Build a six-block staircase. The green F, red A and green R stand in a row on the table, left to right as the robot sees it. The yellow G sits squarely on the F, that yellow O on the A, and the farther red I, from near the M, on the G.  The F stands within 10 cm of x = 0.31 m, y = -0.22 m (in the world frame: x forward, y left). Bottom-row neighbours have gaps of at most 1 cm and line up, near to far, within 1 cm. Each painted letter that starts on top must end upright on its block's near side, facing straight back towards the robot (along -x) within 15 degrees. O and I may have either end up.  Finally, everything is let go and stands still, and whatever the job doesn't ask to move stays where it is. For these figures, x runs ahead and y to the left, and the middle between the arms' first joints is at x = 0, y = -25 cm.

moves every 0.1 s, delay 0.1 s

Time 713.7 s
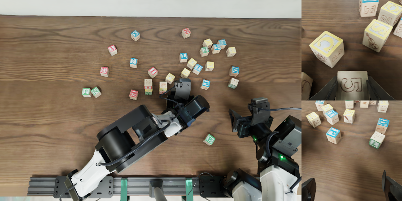C571 R583664295483556581598499521069 L535690326501551586600499499030

L497500499
L497499499
L497499499
L497499499
L497499499
L497499499
L497500499
L497501498
L497502498
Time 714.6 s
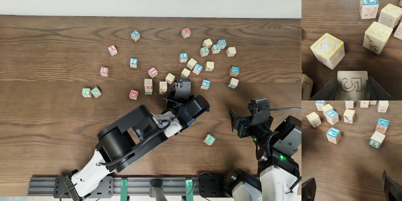C571 R583664295483556581598499521069 L534689326501550586600499500030

L497502498
L497502498
L498502498
L498502497
L498502498
L498502498
L498503498
L498502498
L498503498
L498502498
L498502497
L498502498
L498502498
L498502498500500501525
L498502498500500501525
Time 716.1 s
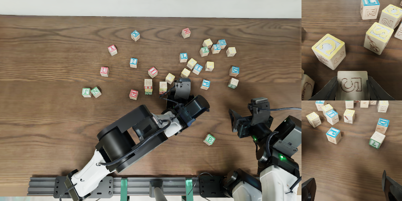C571 R583664295483556581598499521069 L534689326500550587600499500033

L498502498500500501517
L498503498
L498503498
L497503498
